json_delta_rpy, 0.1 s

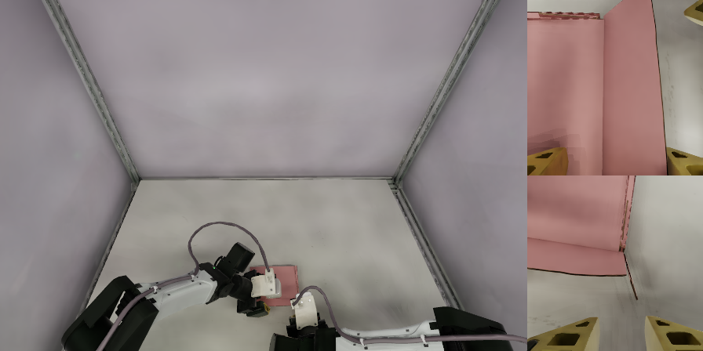R 163 -78 62, 71 0 -70, 13 -98 14, 23. L 215 25 53, 0 -64 -77, -100 -1 1, 47. Camera -73 42 861, 70 -2 -71, -1 -100 1

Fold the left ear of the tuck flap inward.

{"right": {"position": {"x": 3.9, "y": -0.1, "z": -3.5}, "rotation": {"roll": -0.3, "pitch": -1.0, "yaw": 0.1}, "grip": 0.26}, "left": {"position": {"x": 0.2, "y": 0.6, "z": -0.4}, "grip": 0.52}}
